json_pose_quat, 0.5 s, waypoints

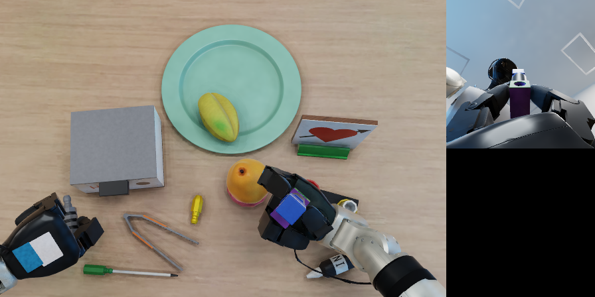R 220 -64 216, -17 21 96, 71 71 -3, 23, tips -7 65 133, -8 96 127, -46 39 61. L 218 257 54, 50 7 -86, 17 -99 2, 21, tips 2 71 124, 3 99 129, 44 45 57. Camera 145 10 728, 27 1 -96, -1 -100 -2
{"right": {"position": [0.220, -0.064, 0.216], "rotation": [0.916, -0.067, -0.122, -0.377], "gripper": 0.023, "thumb": [-0.007, 0.065, 0.133], "index": [-0.008, 0.096, 0.127], "middle": [-0.046, 0.039, 0.061]}, "left": {"position": [0.218, 0.257, 0.054], "rotation": [0.014, -0.962, -0.084, -0.260], "gripper": 0.021, "thumb": [0.002, 0.071, 0.124], "index": [0.003, 0.099, 0.129], "middle": [0.044, 0.045, 0.057]}}

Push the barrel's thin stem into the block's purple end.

{"right": {"position": [0.220, -0.064, 0.215], "gripper": 0.002, "index": [-0.008, 0.097, 0.128]}, "left": {"position": [0.187, 0.131, 0.161], "rotation": [-0.244, -0.933, 0.096, -0.246], "gripper": 0.001, "index": [0.003, 0.099, 0.130]}}
